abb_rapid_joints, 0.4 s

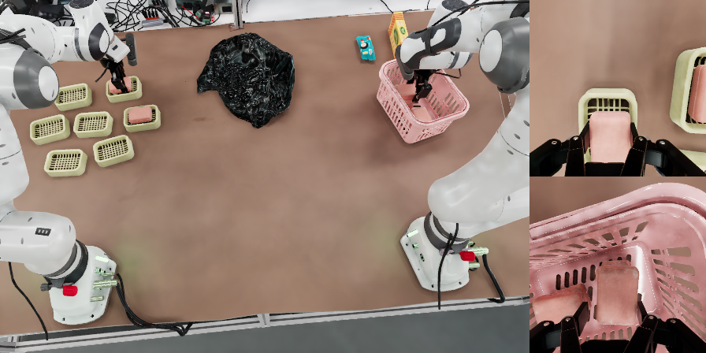R joints -1 12 -6 -136 1 146 -98, 508 -578 86, -1 -2 -100, 100 3 -1, 68. L joints -10 39 2 -96 -1 135 76, 678 455 48, 0 1 -100, -99 -11 0, 54. Camera -288 -18 1116, 45 -2 -90, -8 -100 -2
T_ROB_R: MoveAbsJ [-0.8,11.8,-5.8,-135.5,0.8,146.1,-97.5], vmax, fine, tool0;
T_ROB_R: g_MoveTo 68.2;
T_ROB_L: MoveAbsJ [-9.7,39.4,2.2,-95.9,-0.9,135.3,76.2], vmax, fine, tool0;
T_ROB_L: g_MoveTo 54.0;

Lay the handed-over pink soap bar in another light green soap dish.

T_ROB_R: MoveAbsJ [-1.2,13.2,-5.3,-135.0,3.0,147.2,-99.8], vmax, fine, tool0;
T_ROB_R: g_MoveTo 67.7;
T_ROB_L: MoveAbsJ [-9.5,41.0,1.8,-94.1,-1.0,135.1,76.4], vmax, fine, tool0;
T_ROB_L: g_MoveTo 13.6;
